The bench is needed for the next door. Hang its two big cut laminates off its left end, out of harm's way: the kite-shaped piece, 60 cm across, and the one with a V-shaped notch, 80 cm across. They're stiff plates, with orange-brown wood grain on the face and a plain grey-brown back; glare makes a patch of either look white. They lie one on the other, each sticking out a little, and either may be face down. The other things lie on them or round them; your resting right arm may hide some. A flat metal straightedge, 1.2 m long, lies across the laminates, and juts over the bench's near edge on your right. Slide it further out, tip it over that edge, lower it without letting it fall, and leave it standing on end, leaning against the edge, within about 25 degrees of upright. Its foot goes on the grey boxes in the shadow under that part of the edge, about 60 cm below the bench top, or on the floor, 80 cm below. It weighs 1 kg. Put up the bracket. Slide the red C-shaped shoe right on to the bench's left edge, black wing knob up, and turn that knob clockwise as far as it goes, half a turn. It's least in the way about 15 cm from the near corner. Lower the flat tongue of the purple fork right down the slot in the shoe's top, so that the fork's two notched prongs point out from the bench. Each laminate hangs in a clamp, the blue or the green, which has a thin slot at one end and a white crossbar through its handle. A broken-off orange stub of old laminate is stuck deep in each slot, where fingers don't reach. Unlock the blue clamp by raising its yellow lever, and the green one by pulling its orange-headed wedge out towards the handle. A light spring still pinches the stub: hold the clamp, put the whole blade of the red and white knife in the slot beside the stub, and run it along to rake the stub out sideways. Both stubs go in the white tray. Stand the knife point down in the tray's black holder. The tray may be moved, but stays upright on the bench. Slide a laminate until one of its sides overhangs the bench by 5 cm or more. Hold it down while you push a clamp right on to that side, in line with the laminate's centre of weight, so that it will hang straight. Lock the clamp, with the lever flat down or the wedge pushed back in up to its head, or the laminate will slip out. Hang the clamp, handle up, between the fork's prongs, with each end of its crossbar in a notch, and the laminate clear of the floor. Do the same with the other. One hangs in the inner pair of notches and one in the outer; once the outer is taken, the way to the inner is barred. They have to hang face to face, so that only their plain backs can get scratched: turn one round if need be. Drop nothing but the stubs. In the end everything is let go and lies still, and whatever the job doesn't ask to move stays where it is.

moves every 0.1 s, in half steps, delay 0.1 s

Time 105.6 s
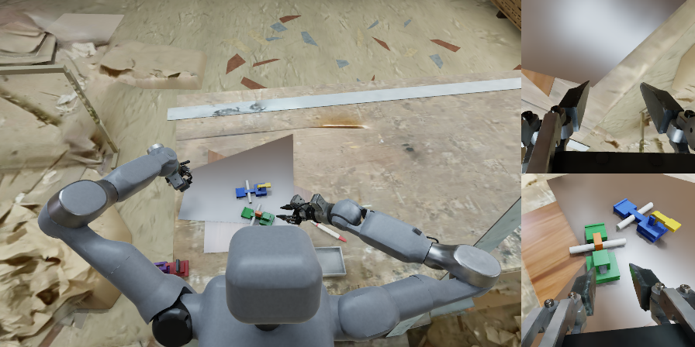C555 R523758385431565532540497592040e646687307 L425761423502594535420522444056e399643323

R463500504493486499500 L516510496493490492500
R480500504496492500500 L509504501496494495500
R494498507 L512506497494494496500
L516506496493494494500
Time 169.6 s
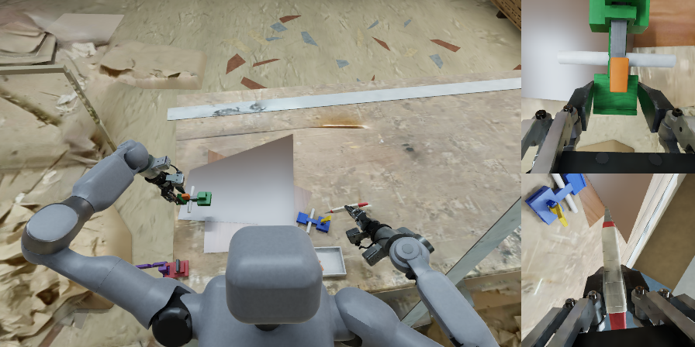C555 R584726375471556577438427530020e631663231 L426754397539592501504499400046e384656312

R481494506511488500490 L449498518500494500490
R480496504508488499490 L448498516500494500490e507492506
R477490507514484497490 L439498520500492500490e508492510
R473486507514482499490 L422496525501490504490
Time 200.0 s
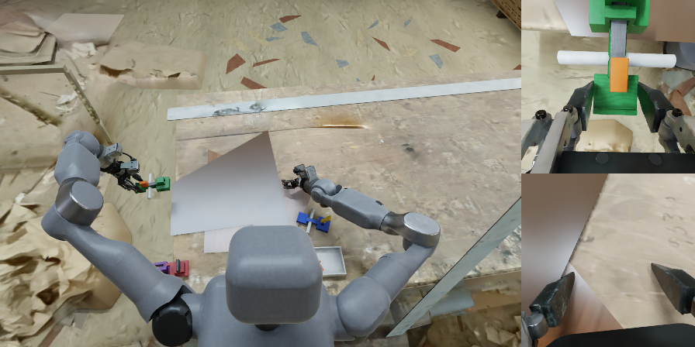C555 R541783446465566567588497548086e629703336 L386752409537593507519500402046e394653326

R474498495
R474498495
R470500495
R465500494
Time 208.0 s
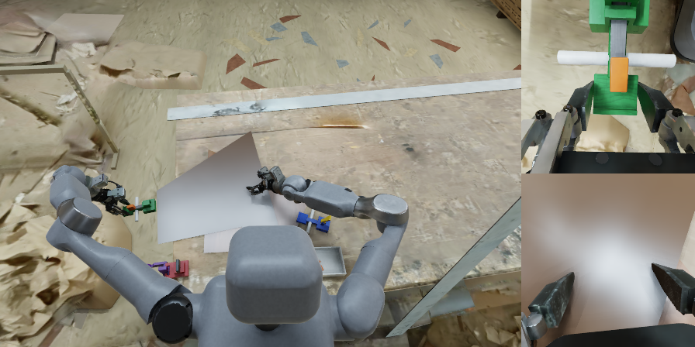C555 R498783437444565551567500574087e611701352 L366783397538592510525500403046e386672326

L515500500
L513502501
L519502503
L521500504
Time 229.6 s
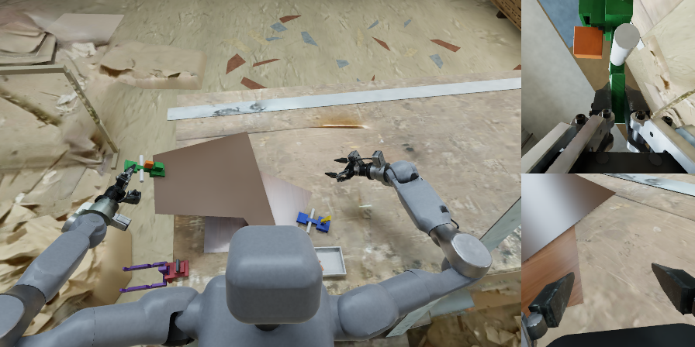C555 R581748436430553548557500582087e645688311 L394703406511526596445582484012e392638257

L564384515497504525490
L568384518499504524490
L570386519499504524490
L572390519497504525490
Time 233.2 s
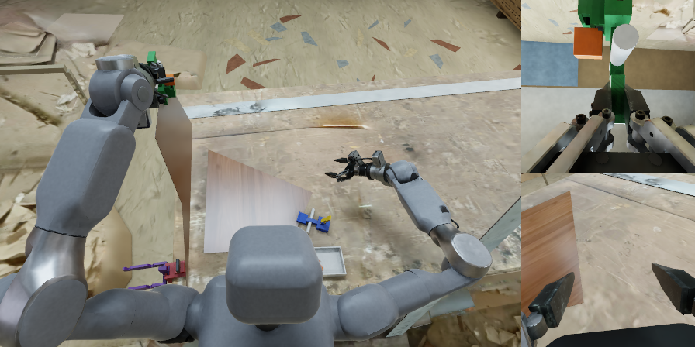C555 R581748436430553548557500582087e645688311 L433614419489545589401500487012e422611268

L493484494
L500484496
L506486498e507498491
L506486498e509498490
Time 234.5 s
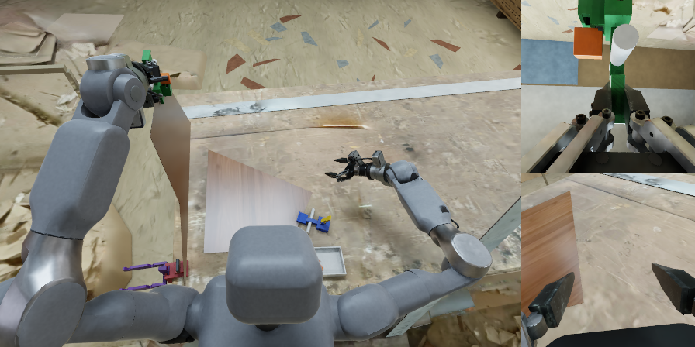C555 R581748436430553548557500582087e645688311 L431612418489544589401501487012e423611267

L504496500
L504498500
L504498500
L504498500
L504498500
L504498500
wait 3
L481500495
L461498488500502500490
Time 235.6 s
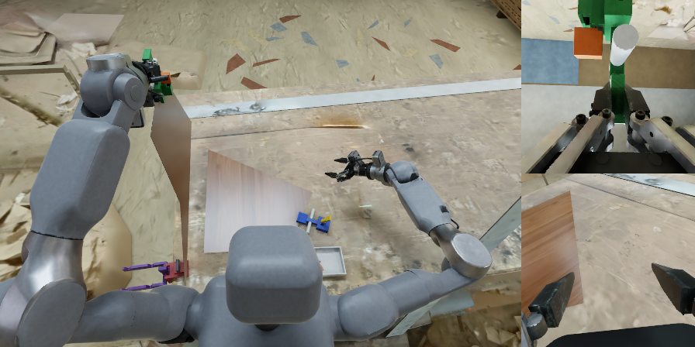C555 R581748436430553548557499582087e645688311 L431612418490544589401501488012e424611266

L444496484500502500490
L437494482501500502490
L435496483e522496478
L438500484500500500490
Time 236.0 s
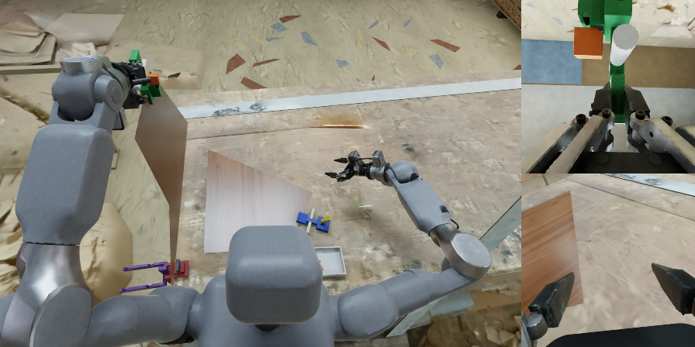C555 R581748436430553548557499582087e645688311 L421612415492544590400501491012e427610262

L444498484
L439498483
L434498481500500500490
L427500478
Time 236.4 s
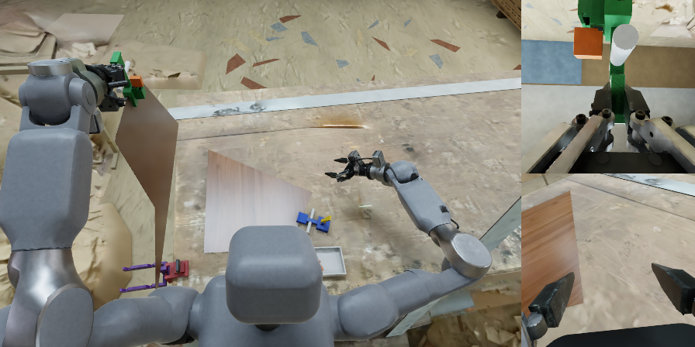C555 R581748436430553548557499582087e645688311 L411612412494544590400500493012e428611260

L439498483501500497490
L442500484
L439502481502502499490e499500498
L422504477500502500490e500500500
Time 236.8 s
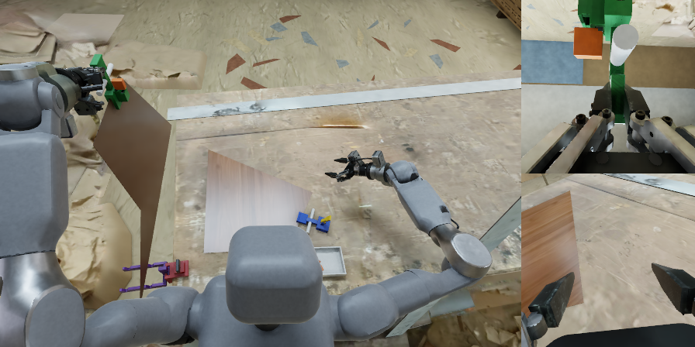C555 R581748436430553548557499582087e645688311 L400612409496543590400501495012e426612259

L443502482
L445504485
L441510482500502500490e500500504
L426512476e500498506
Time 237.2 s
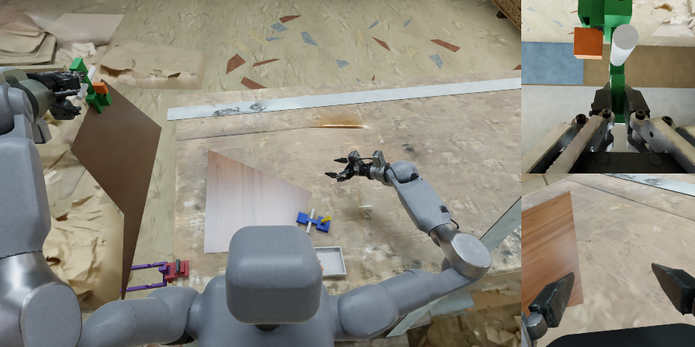C555 R581748436430553548557499582087e645688311 L389613406498543590400501497012e424612259

L443508482
L448514484499500498490
L443518482e500498511
L428524477e503496512
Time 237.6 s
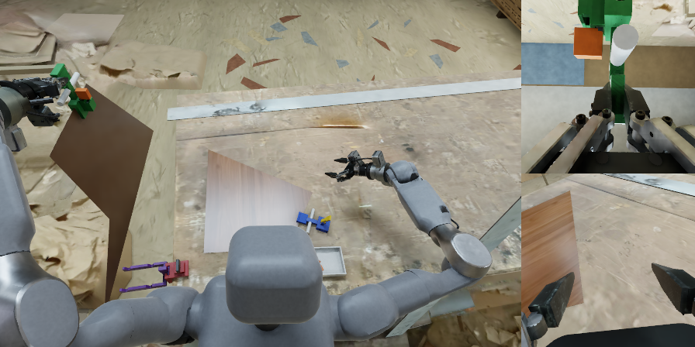C555 R581748436430553548557499582087e645688311 L378616402499543590400501498012e423612260

L448516482
L454524482500500500490
L451532481e493502505
L436540474e492502507
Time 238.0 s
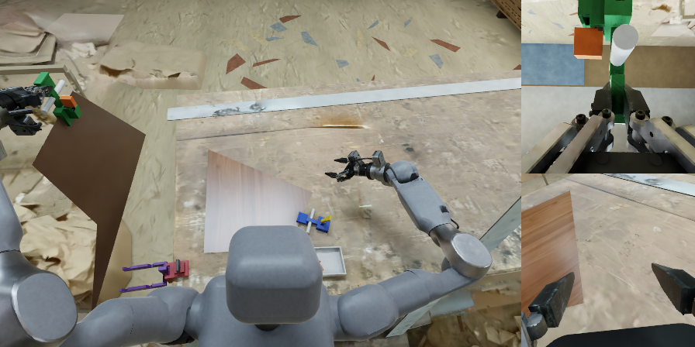C555 R581748436430553548557499582087e645688311 L368620398499543590400500499012e422613261

L454528482
L461532483
L462542481
L451558474e483510494
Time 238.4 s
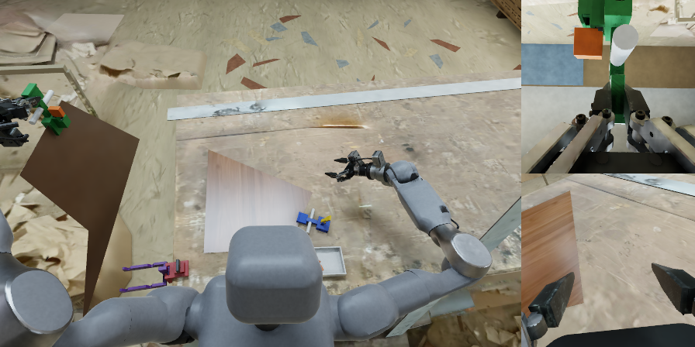C555 R581748436430553548557499582087e645688311 L358627394498543590400500498012e420614261

L470542484e494502502
L477544485
L478556483
L469572476
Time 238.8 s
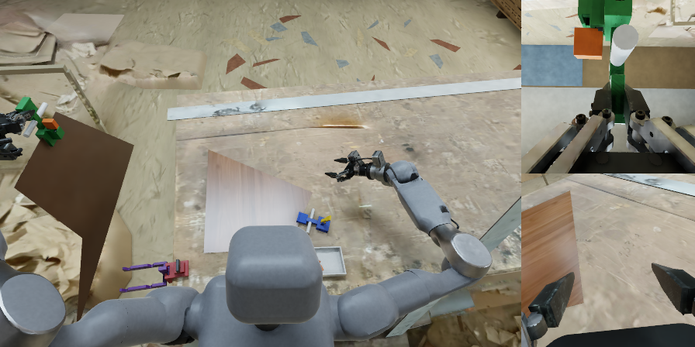C555 R581748436430553548557499582087e645688311 L352636391498543590400500498012e417615259

L481548484
L489546487
L490558485
L486580480499498496490
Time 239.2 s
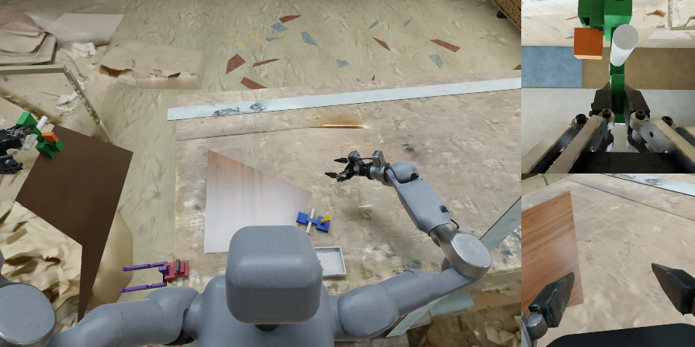C555 R581748436430553548557499582087e645688311 L348646388498543590400499498012e415618256

L493556488
L500552489
L499562487502498499490
L499582481
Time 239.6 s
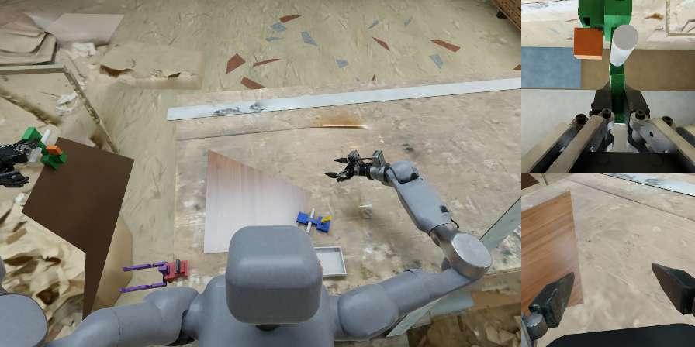C555 R581748436430553548557499582087e645688311 L346657385497542590400500497012e413620253

L504556488
L504552488499498496490
L502560484
L503580480499498496490
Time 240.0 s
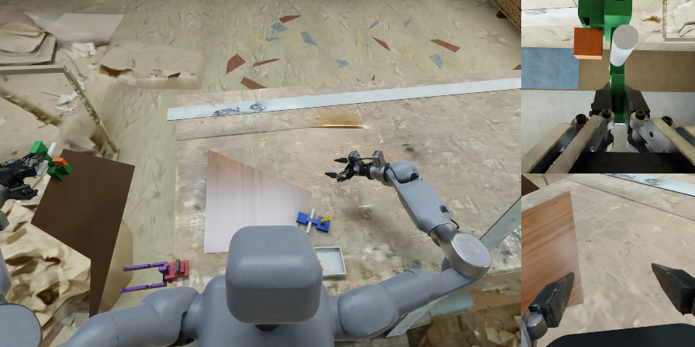C555 R581748436430553548557499582087e645688311 L346668382496543590400500495012e411622250

L504556488
L507552486499498498490
L505560481
L507578474
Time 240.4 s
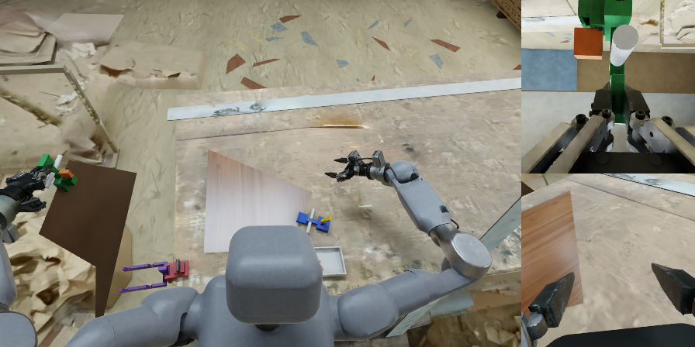C555 R581748436430553548557499582087e645688311 L346680379495543590400500494012e410624247

L506554483
L509552484499498496490
L507560480501496497490
L509578473
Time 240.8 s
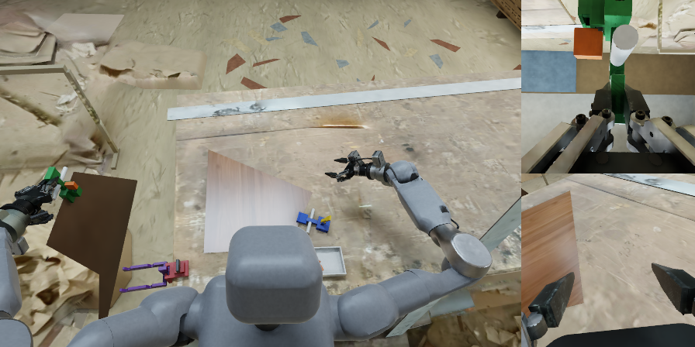C555 R581748436430553548557499582087e645688311 L346691375493543590400500493012e409626245

L510554483
L512550480
L510558477
L512576470499496498490
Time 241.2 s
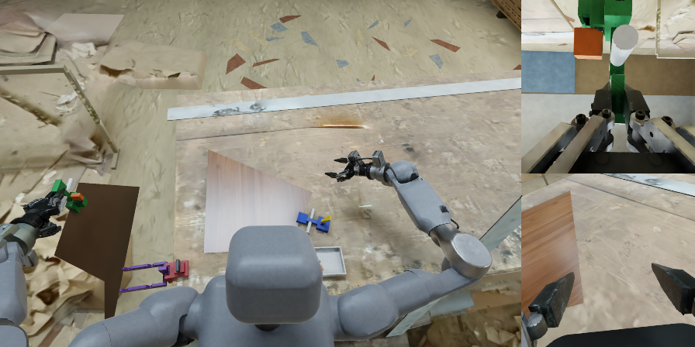C555 R581748436430553548557499582087e645688311 L347702370493543590400500492012e407628244

L512550480e499500503
L515548479e497500503
L515558473
L514576464
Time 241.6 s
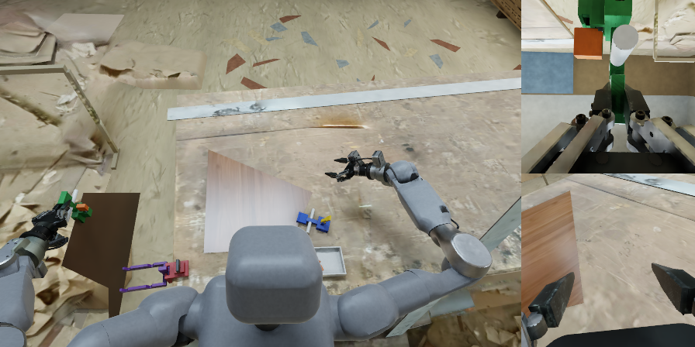C555 R581748436430553548557499582087e645688311 L348712366492542590400500491012e406629244

L513550478
L515546477499498496490
L517554472
L519570462499496496490
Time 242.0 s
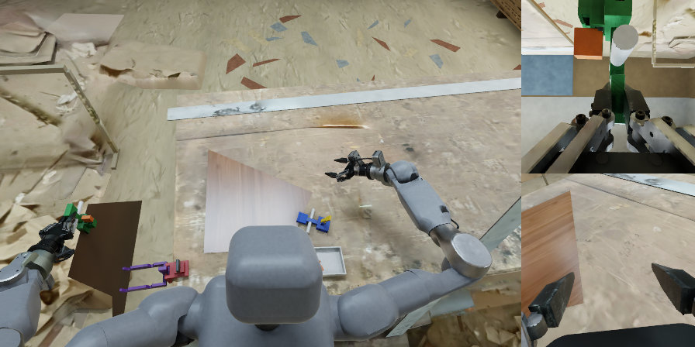C555 R581748436430553548557499582087e645688311 L350722360491543590400500491012e404631244

L514548475
L518546476
L520552468e487528477
L522568459e485536467
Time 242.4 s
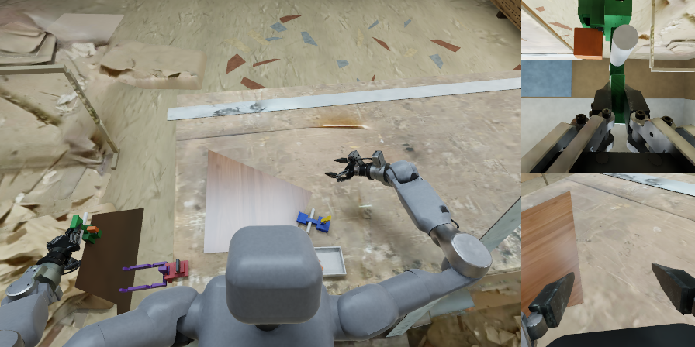C555 R581748436430553548557499582087e645688311 L352733354490544590401500490012e402634243

L516542476
L519540477
L522550468502498499490e491532471
L524566458e490542463
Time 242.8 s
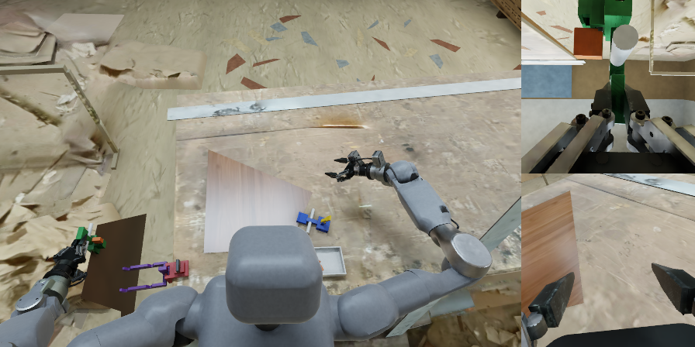C555 R581748436430553548557499582087e645688311 L354742347490543589401499489012e400639239

L518540476
L520538479
L522550470e494538470
L524566458499498496490e495548461
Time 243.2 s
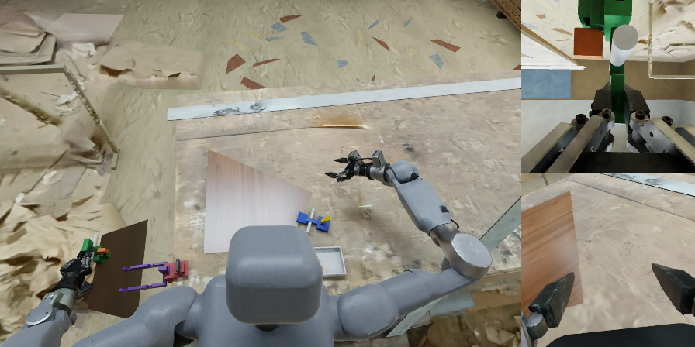C555 R581748436430553548557499582087e645688311 L358752341490543590401499489012e398645234

L514540475
L515536479
L518548469502498499490e498540473
L521560461e502548462
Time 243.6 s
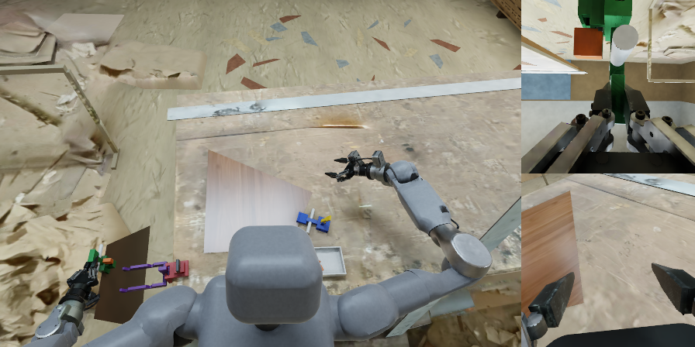C555 R581748436430553548557499582087e645688311 L360761335489543589401500488012e397652230

L516540474
L512530482
L512530482e509536468
L514532481e519542456
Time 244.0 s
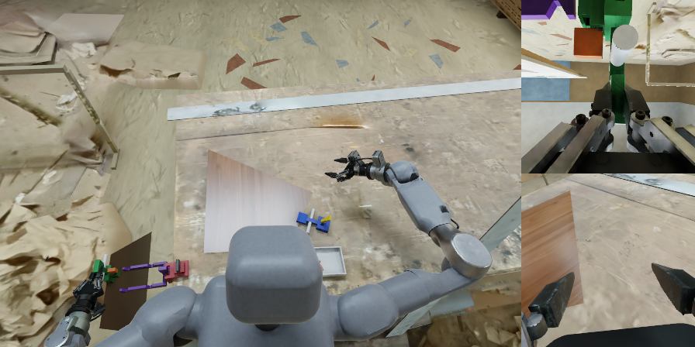C555 R581748436430553548557499582087e645688311 L362769329489544589401500487012e397658225

L510520487
L510516492501498497490
L510514492e521532466
L510514494e528540457
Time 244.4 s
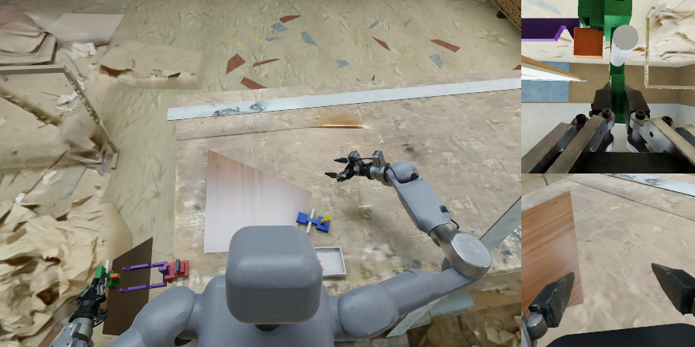C555 R581748436430553548557499582087e645688311 L363773326488544589401500486012e399664219

L507508497
L511508500
L511510496e526536468
L508506499e534542461
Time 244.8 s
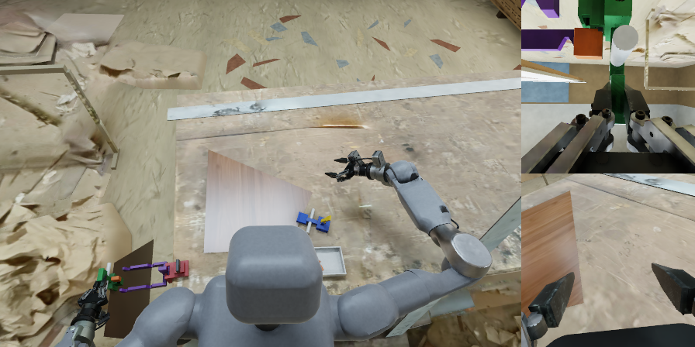C555 R581748436430553548557499582087e645688311 L364776325488544589401501487012e403670214

L503498503
L508496510
L509498505
L509498505
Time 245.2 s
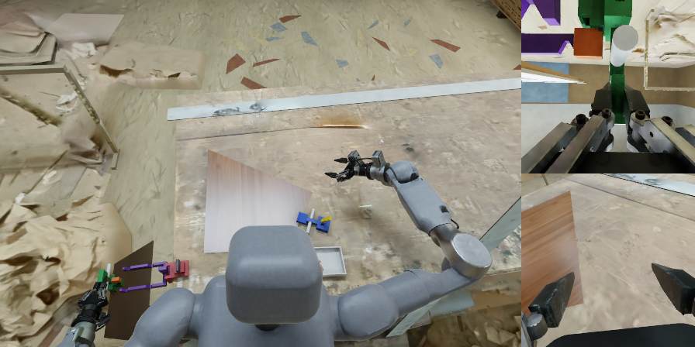C555 R581748436430553548557499582087e645688311 L363776324487544589401501486012e406674210

L509498505
L509498505
L509498505
L509498505
L505500502
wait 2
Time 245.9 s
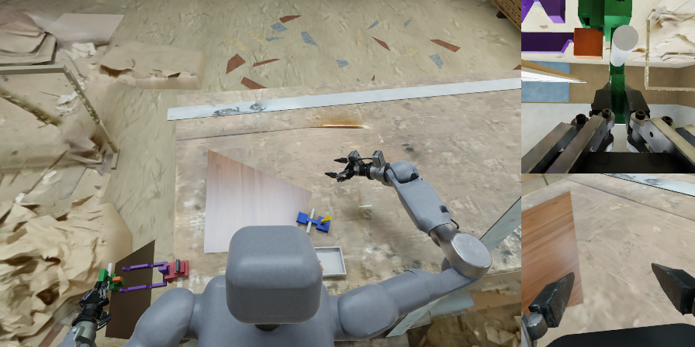C555 R581748436430553548557499582087e645688311 L364776325488544589401501486012e407674210

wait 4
L515504500502498499490
L532508500
L547508505e531522475
L550502508e536524471
L548496511
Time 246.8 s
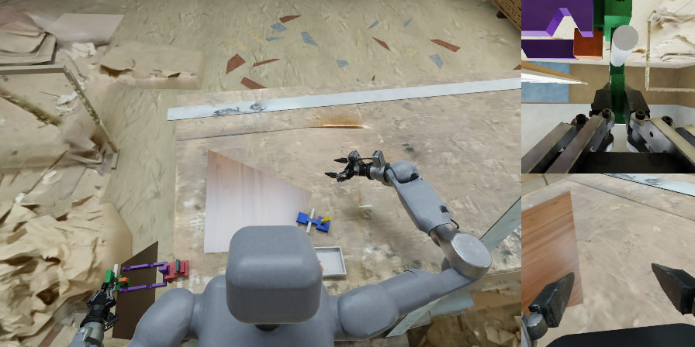C555 R581748436430553548557499582087e645688311 L371777325487543589401501485012e410676207

L550496512
L551500510
L550500508e528512483
L550498508e530514479
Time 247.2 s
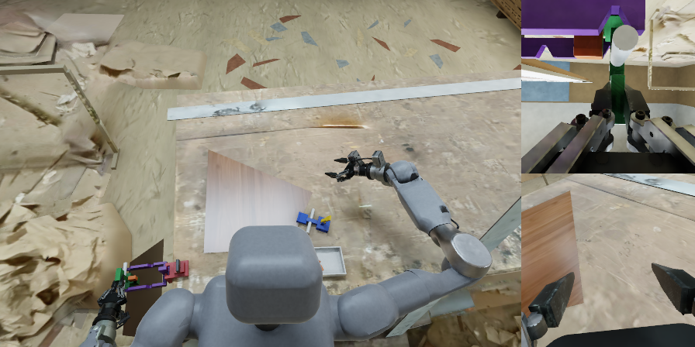C555 R581748436430553548557499582087e645688311 L381777326487543589401501485012e414677204

L549496510
L551496514
L551498510
L551498510
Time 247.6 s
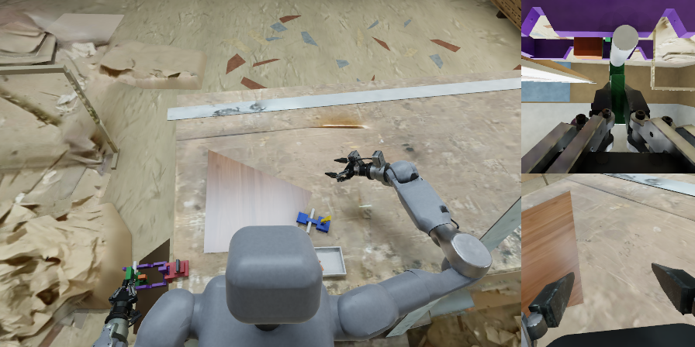C555 R581748436430553548557499582087e645688311 L390777328487543589401501485012e418679202

L551498510
L549498510
L544498508
L535498506e516510491
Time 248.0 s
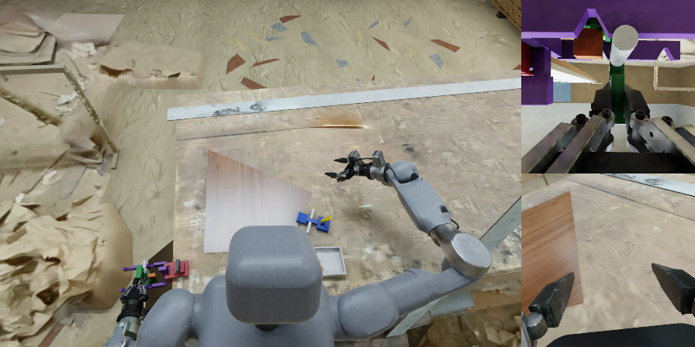C555 R581748436430553548557499582087e645688311 L398777329487543589401501485012e420680201

L521506504e510516494
L510512504
L508514503
L503516501
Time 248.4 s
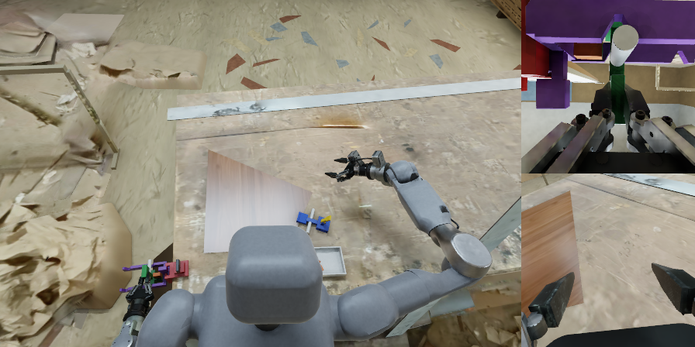C555 R581748436430553548557499582087e645688311 L401778330487543589401502485012e421682200

L502516499
L502516499
L502516499
L500510500
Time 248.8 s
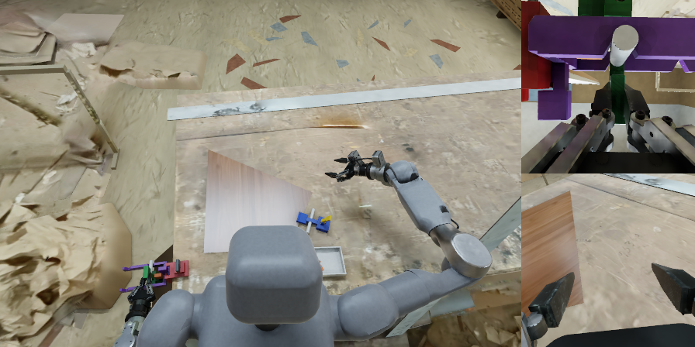C555 R581748436430553548557499582087e645688311 L401781330487542590401502485012e420684200

L499506498
L499504498
L499504498
L499504498
L499504498
L499504498
L499504498
L499504498
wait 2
L499502498500498500529
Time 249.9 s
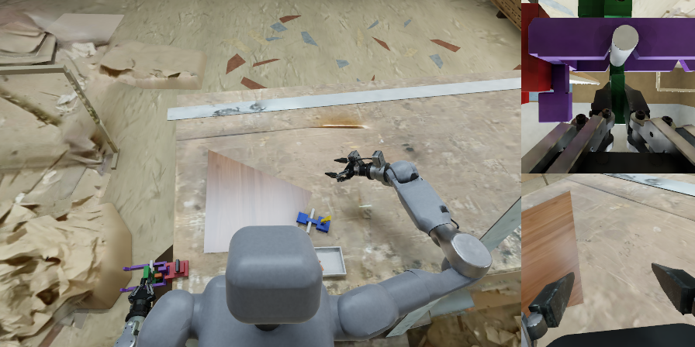C555 R581748436430553548557499582087e645688311 L401781330487542590401502485012e420685200

L499502498500498500529
L501502497500500500524
L502502499500500500509
hold
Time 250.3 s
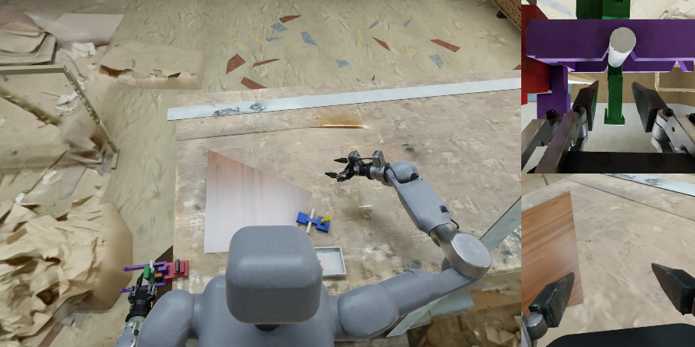C555 R581748436430553548557499582087e645688311 L401782330486542590401501484039e420685200

hold
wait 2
L502452499
L502406499
L512384504500512496533
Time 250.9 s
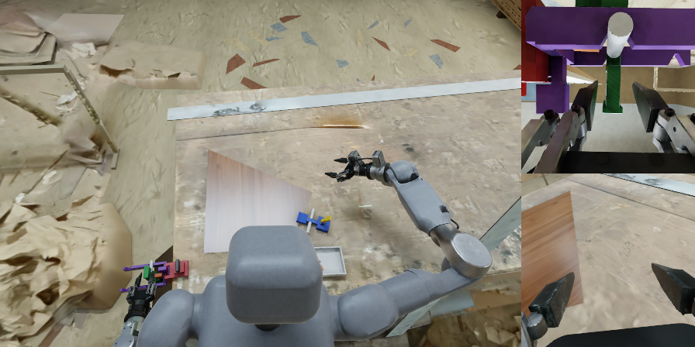C555 R581748436430553548557499582087e645688311 L400773329486543589401502483039e422677201

L521390504499520492533e517372528
L525398503496528491524e513376538
L531404503495534487508
L529418508492532486500
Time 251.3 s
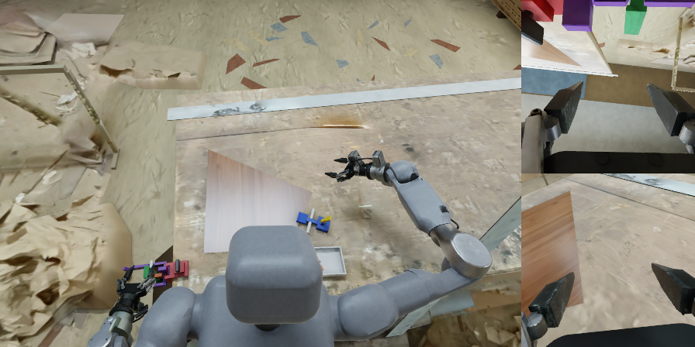C555 R581748436430553548557499582087e645688311 L407752330507544590401513502071e426655206

L526428511490530487500
L529444523485526489500
L529458534478524489500e473444552
L540472546473522487500e456450563
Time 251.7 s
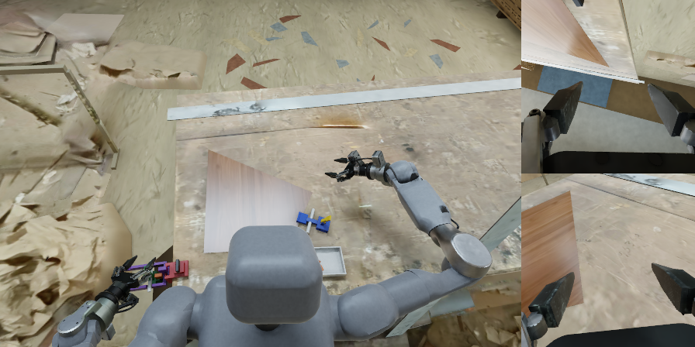C555 R581748436430553548557499582087e645688311 L413740334528551581405526517072e424643214

L540486553470518488500
L547492554471514488500
L548494556472510490500
L531496535483506494500
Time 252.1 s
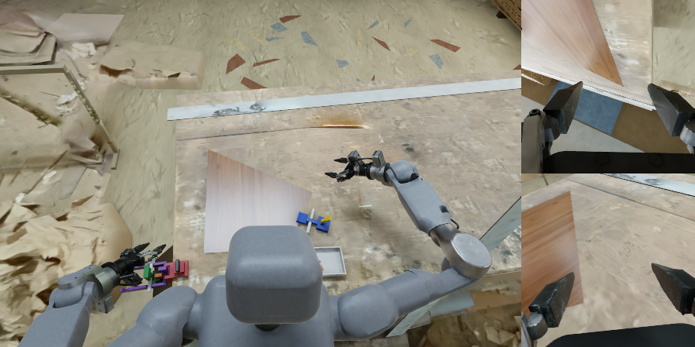C555 R581748436430553548557499582087e645688311 L421739345541564565410540517072e414637226

L535500533484502493500
L544506541477496490500
L543504532484500491500e467488547
L549506530484498493500e472490548
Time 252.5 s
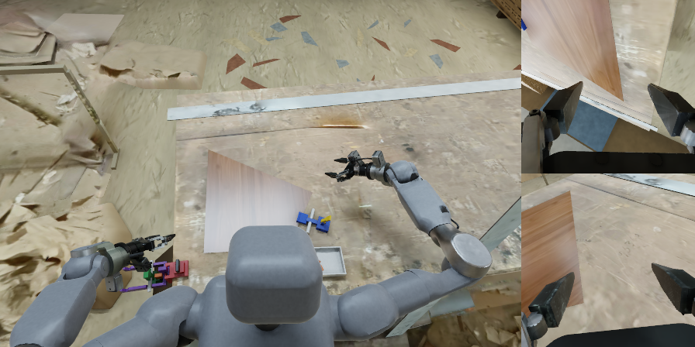C555 R581748436430553548557499582087e645688311 L428739352544569558412546511072e406635235

L555514536478490489500
L558510531483494490500
L554512528484492491500
L561514534479488491500
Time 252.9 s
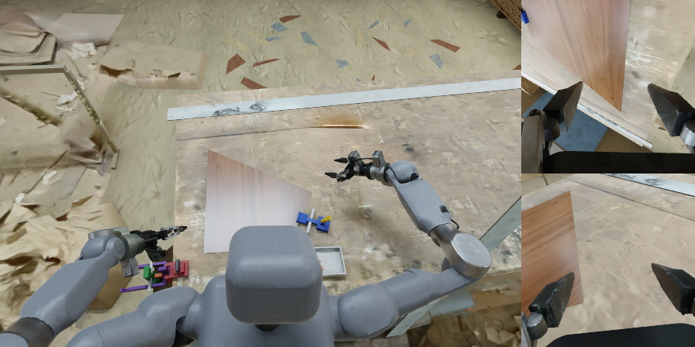C555 R581748436430553548557499582087e645688311 L436741359543573553415553496072e400634246

L560514528482492492500e475488572
L560514526484492491500e480488575
L563516529479488491500
L560514526482490492500
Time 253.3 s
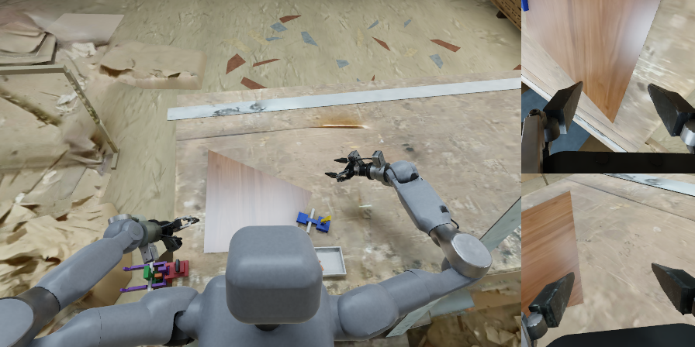C555 R581748436430553548557499582087e645688311 L448744366544578546420557479072e395633260

L560514526484490493500
L564516526482488492500
L563516522484490493500
L563516522485488495500
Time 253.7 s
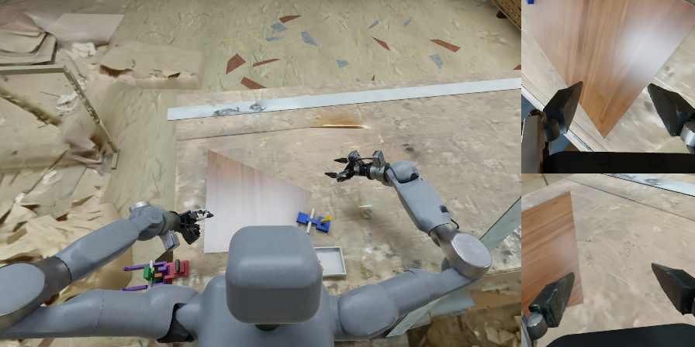C555 R581748436430553548557499582087e645688311 L460747371544580540426558465072e392633277

L569518518483488496500
L569518518483490496500e513496592
L568520514486488497500e521496591
L572518512486488497500
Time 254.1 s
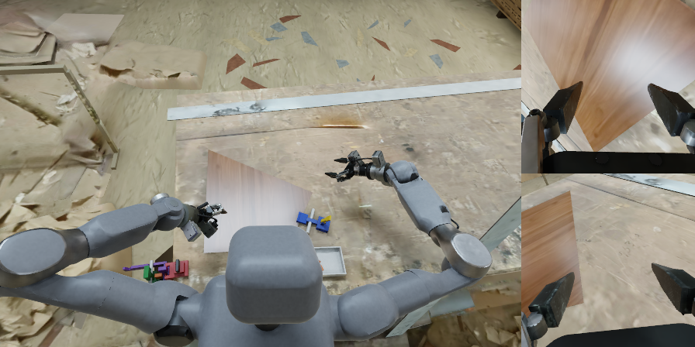C555 R581748436430553548557499582087e645688311 L473751375542583536433555451072e395631294

L576520506484490498500
L546512508491494499500
L546512508491494499500
L560516511486488497500
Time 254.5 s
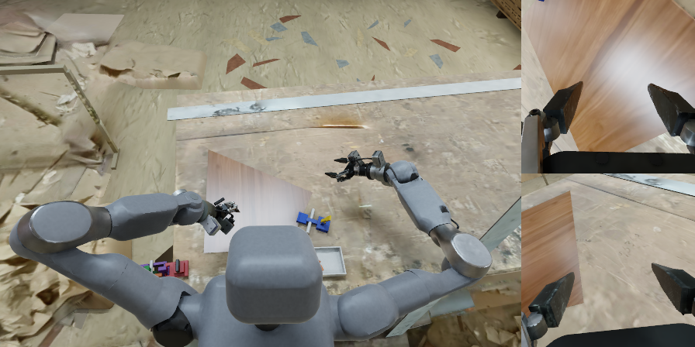C555 R581748436430553548557499582087e645688311 L484754376541586531437551441072e403629309

L574516514484488498500
L547510509491494499500
L548508511491494499500
L561514512484488498500
